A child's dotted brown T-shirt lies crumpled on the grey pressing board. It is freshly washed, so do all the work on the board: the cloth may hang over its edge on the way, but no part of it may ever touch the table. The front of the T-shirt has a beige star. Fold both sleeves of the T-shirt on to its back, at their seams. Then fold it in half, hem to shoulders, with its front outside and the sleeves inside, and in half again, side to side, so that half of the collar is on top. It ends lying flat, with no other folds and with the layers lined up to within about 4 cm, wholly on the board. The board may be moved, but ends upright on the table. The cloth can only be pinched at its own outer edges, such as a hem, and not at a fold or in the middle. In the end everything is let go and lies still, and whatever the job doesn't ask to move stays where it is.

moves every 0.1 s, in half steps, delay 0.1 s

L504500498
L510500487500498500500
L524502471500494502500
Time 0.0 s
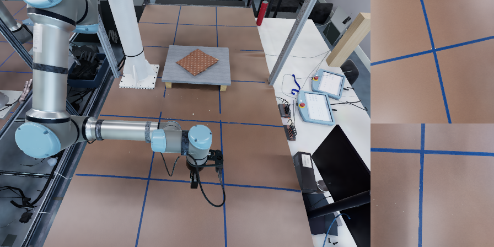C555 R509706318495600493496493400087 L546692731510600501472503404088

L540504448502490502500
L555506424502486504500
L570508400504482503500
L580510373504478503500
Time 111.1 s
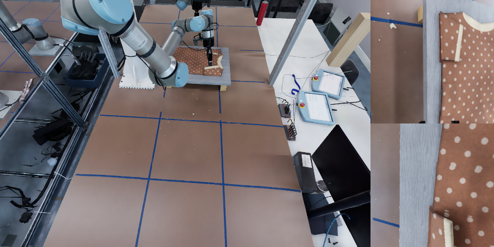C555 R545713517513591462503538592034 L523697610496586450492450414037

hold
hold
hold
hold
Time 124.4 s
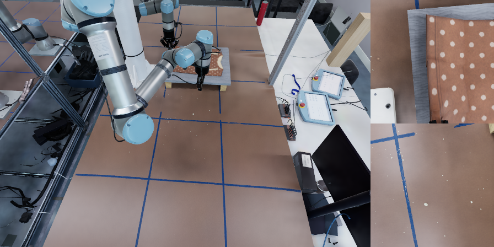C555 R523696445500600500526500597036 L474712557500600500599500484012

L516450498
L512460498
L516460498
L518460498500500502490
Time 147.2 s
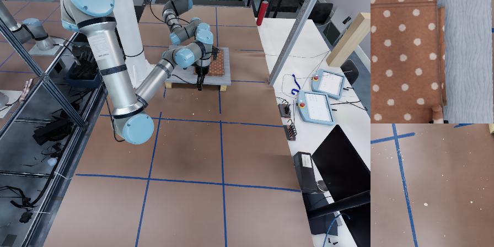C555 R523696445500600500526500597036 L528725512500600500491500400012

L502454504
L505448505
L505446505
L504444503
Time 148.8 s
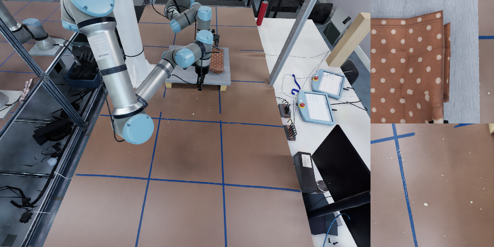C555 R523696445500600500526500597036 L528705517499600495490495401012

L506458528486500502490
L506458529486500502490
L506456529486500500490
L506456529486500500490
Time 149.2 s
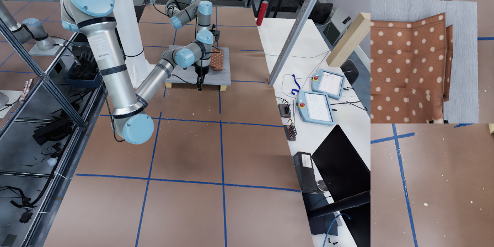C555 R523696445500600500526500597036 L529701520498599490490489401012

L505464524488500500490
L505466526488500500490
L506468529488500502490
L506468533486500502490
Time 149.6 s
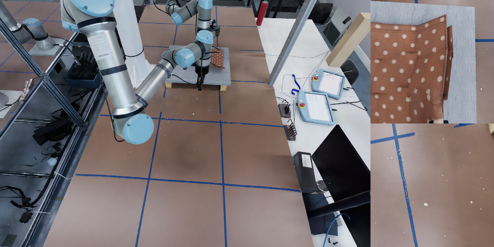C555 R523696445500600500526500597036 L529697523498599484490484402012

L507466535486500502490
L507466537484500502490
L507466537484500500490
L507466539484500500490
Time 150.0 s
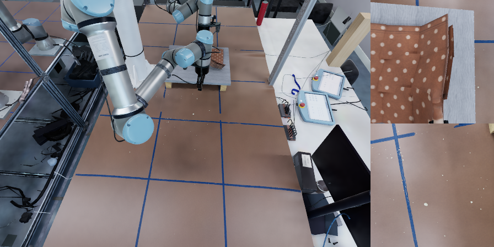C555 R523696445500600500526500597036 L529693528497598479491479403012

L506470531488500500490
L504474534488500500490
L505476536488500502490
L505478540486500502490
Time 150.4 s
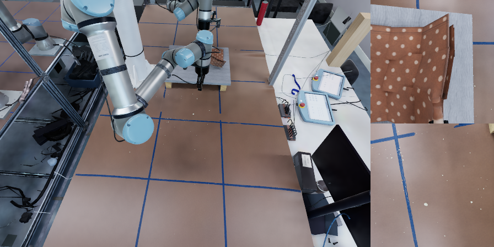C555 R523696445500600500526500597036 L530690532497596474491473404012

L506478544486500502490
L508478543486500502490
L508478545486500500490
L508476545484500500490
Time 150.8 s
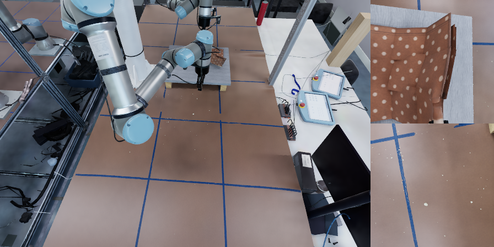C555 R523696445500600500526500597036 L530688537496595468491468406012

L505480538488500500490
L505484538488500500490
L505486540488500502490
L505490542486500502490
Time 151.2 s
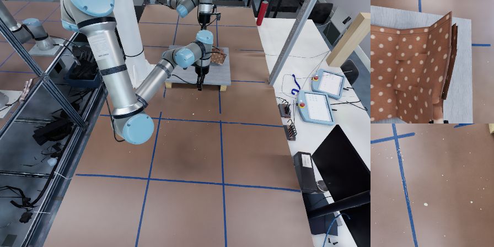C555 R523696445500600500526500597036 L531687542496593463491463408012

L506490546486500502490
L506490548484500500490
L506490548484500500490
L506490548484500500490
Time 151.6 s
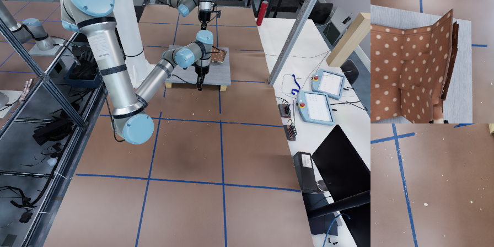C555 R523696445500600500526500597036 L531686547495591458491458410012

L505492540488500502490
L505494540488500502490
L505498540488500502490
L505502542488500502490
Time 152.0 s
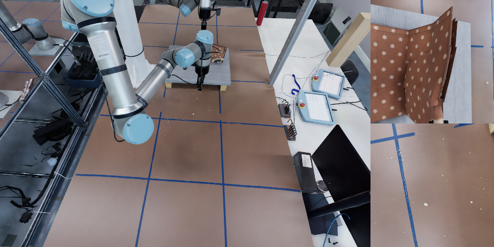C555 R523696445500600500526500597036 L532686552495588453491453412012

L508504545486498500490
L508506547486498500490
L508506547486498500490
L508506547486500502490
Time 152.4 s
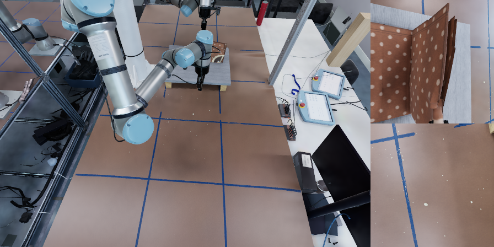C555 R523696445500600500526500597036 L532686557495585448492448415012

L505506540488500502490
L505508540492500501490
L505512540
L507516541
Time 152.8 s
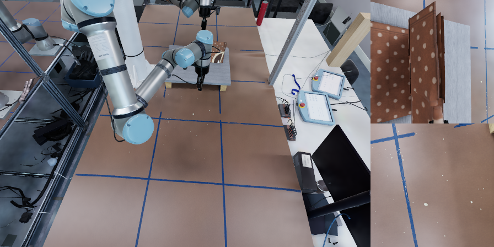C555 R523696445500600500526500597036 L533687562494583444492444418012

L508518543
L508520543
L508520543
L508520543
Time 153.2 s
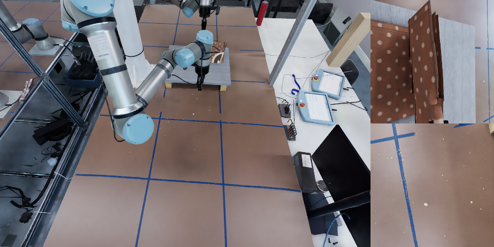C555 R523696445500600500526500597036 L533690567494582444492443418012

L507516535
L506520533
L506524529
L506530529
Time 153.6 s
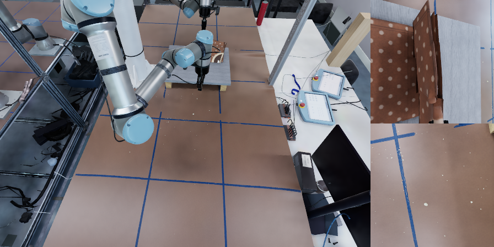C555 R523696445500600500526500597036 L534692572494582444492443418012

L506534529
L504536530
L504538530
L504538528
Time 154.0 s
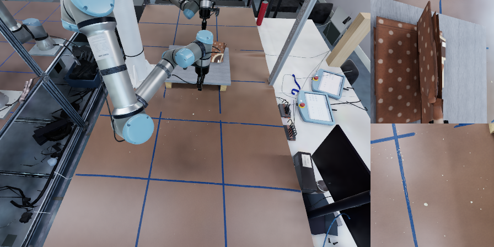C555 R523696445500600500526500597036 L534696575494582443492443418012

L503532524
L503530520
L502528518
L502528514
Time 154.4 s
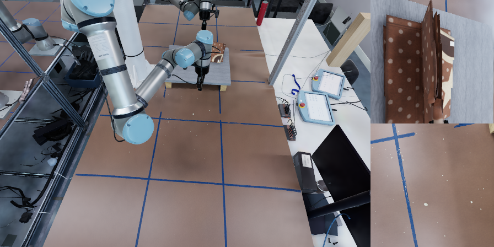C555 R523696445500600500526500597036 L535700578494582443492443418012

L502526514
L502524512
L501522510
L501520510
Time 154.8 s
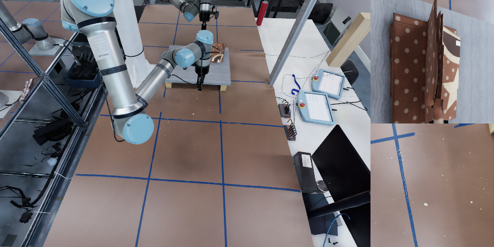C555 R523696445500600500526500597036 L535703580494582443492443418012

L501518508
L501516508
L501516508
L501514506
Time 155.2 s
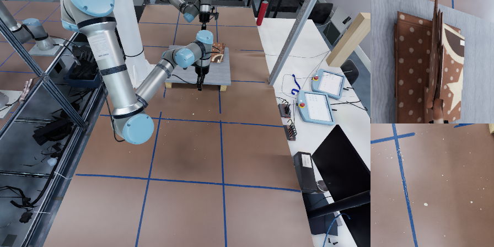C555 R523696445500600500526500597036 L535706581494582443492443418012

L501512506
L501512506
L501510504
L502510504
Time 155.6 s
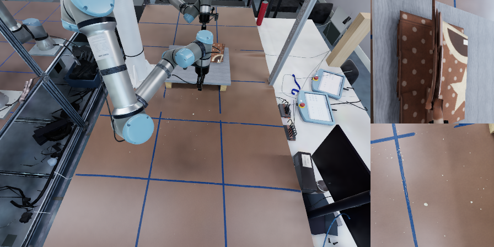C555 R523696445500600500526500597036 L535707582494582443492443418012

L502508504
L502508504
L501508504
L501508504
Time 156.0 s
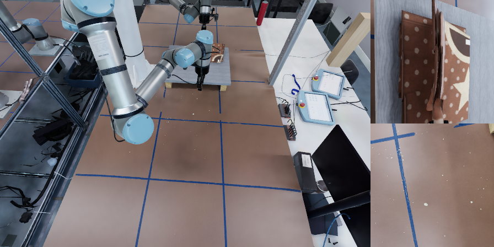C555 R523696445500600500526500597036 L535708583494582443492443418012

L501508504
L501506504
L500506502
L500506502
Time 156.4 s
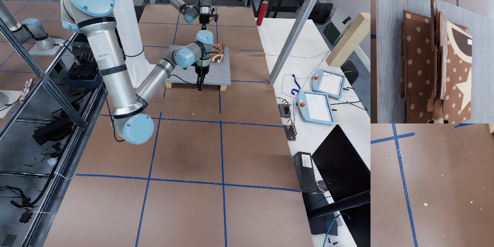C555 R523696445500600500526500597036 L535709583494582443492443418012

L500508502
L500506502
L500504502
hold
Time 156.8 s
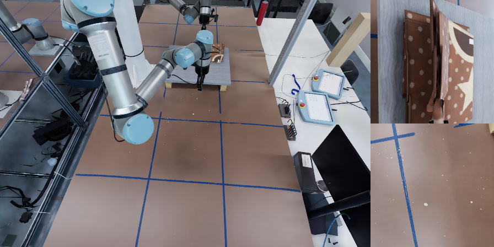C555 R523696445500600500526500597036 L535710583494582443492443418012

hold
hold
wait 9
L502500500498500500525
L502500500498500500525
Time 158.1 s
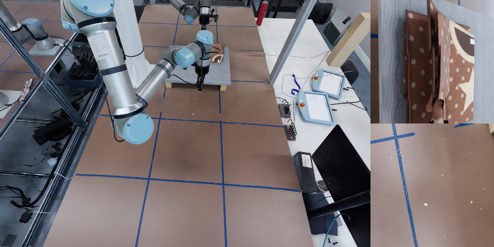C555 R523696445500600500526500597036 L535710584494582443492443418012

L502500500498500500525
L500498500498500500525
L500498500500500500516
hold
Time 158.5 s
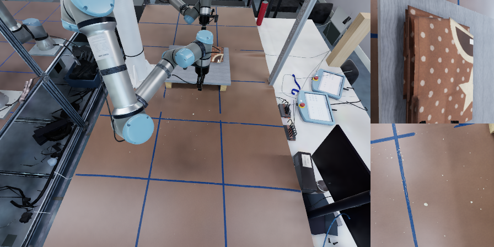C555 R523696445500600500526500597036 L535711584494582443492442419036

hold
hold
hold
hold
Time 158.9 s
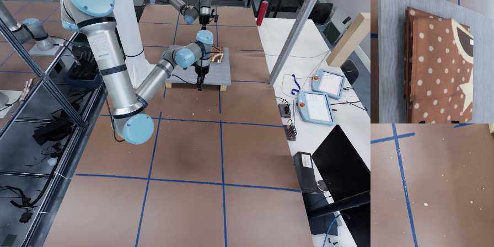C555 R523696445500600500526500597036 L535711584494582443493443418037

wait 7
L502500502
L504498503504500498500
L509492509508498497500
L516486516513496494500
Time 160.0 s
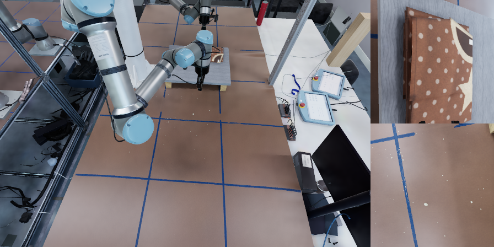C555 R523696445500600500526500597036 L535710584494582443492443418037

L519476524519496493500
L521470536525496491500
L520462548531496490500
L516456560537496491500
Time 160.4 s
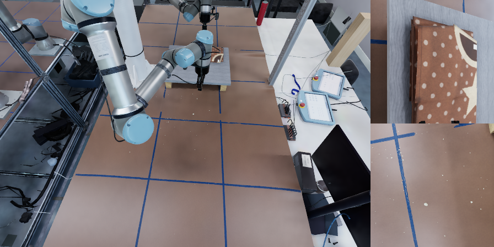C555 R523696445500600500526500597036 L538708586497586449492449414037

L510450573539496491500
L499446587543496492500
L491442598544498494500
L480438608546498496500
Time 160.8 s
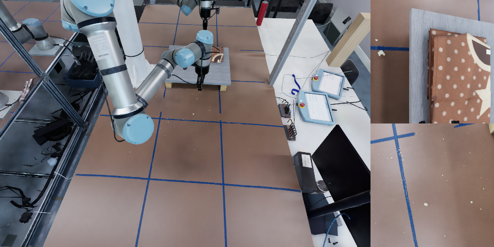C555 R523696445500600500526500597036 L539702594502593464492464407037

L471436615544500500500
L461434616543500503500
L454436615541502503500
L451440607537502503500
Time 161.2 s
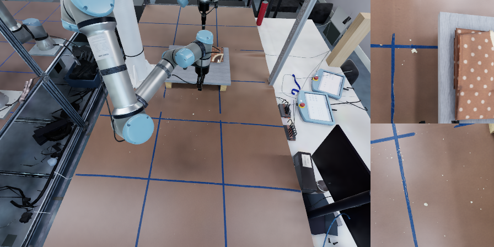C555 R523696445500600500526500597036 L536695608503598482492482402037

L454446597533502504500
L458454580527502505500
L468466561519502504500
L479476539512500502500
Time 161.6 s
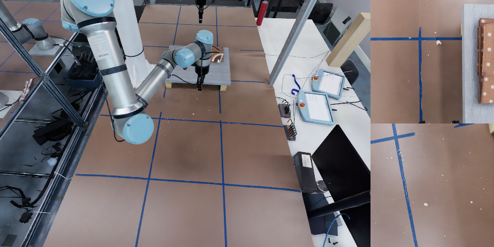C555 R523696445500600500526500597036 L531689619501600496492496400037

L487486522506500501500
L493492511
L497496506
hold
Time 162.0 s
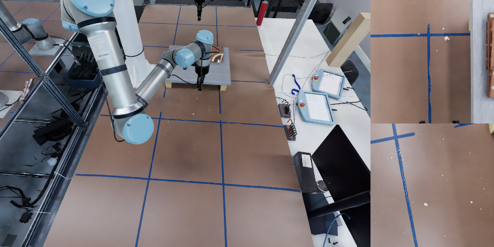C555 R523696445500600500526500597036 L529686623500600500492500400037

hold
hold
hold
hold
